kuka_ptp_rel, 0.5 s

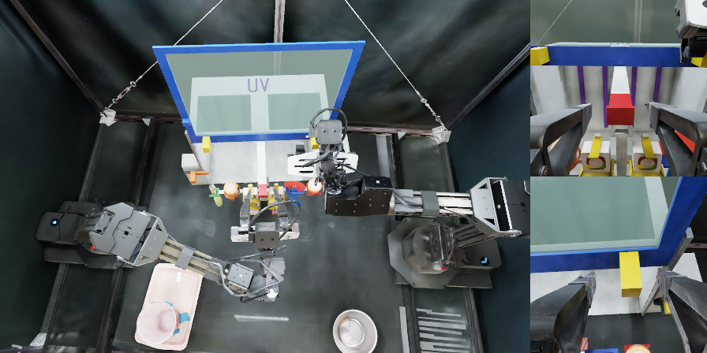R joints -2 -3 9 120 -81 -87, 194 -106 314, 85 8 -51, 9 -100 -1, 51. L joints -17 35 -19 82 112 -108, 67 13 284, 99 10 0, 10 -99 1, 50. Camera -192 -4 1000, 39 2 -92, 6 -100 1

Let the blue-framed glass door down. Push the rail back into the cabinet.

R: PTP_REL {A1 0.03, A2 -0.45, A3 -0.44, A4 0.07, A5 -0.45, A6 -1.03}
R: GRIP(0.0)
L: PTP_REL {A1 -0.06, A2 -0.16, A3 0.42, A4 0.11, A5 -0.39, A6 0.04}
L: GRIP(0.0)
